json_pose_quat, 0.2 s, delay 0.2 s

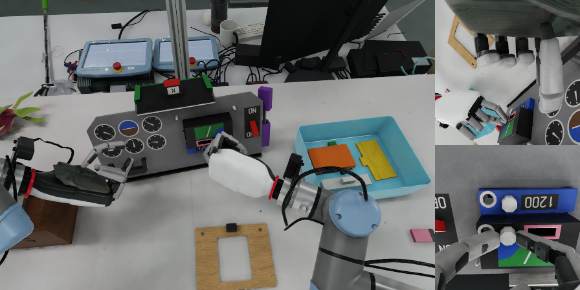R 640 -83 136, 93 16 -34, -17 99 2, 17, tips -8 90 233, -5 129 225, -24 81 150, -42 83 144, -64 89 139. L 587 162 178, 75 -65 -14, -39 -26 -88, 31, tips 5 88 231, 2 141 223, 19 91 151, 38 92 152, 53 88 141. Camera 216 -44 794, 53 -4 -85, -6 -100 1
{"right": {"position": [0.640, -0.083, 0.136], "rotation": [0.573, -0.064, 0.815, 0.056], "gripper": 0.017, "thumb": [-0.008, 0.090, 0.233], "index": [-0.005, 0.129, 0.225], "middle": [-0.024, 0.081, 0.150], "ring": [-0.042, 0.083, 0.144], "little": [-0.064, 0.089, 0.139]}, "left": {"position": [0.587, 0.162, 0.178], "rotation": [0.123, -0.464, 0.594, -0.646], "gripper": 0.031, "thumb": [0.005, 0.088, 0.231], "index": [0.002, 0.141, 0.223], "middle": [0.019, 0.091, 0.151], "ring": [0.038, 0.092, 0.152], "little": [0.053, 0.088, 0.141]}}

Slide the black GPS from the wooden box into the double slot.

{"right": {"position": [0.648, -0.081, 0.134], "rotation": [0.573, -0.064, 0.815, 0.057], "gripper": 0.000}, "left": {"rotation": [0.123, -0.463, 0.594, -0.646], "gripper": 0.040, "middle": [0.018, 0.091, 0.151]}}
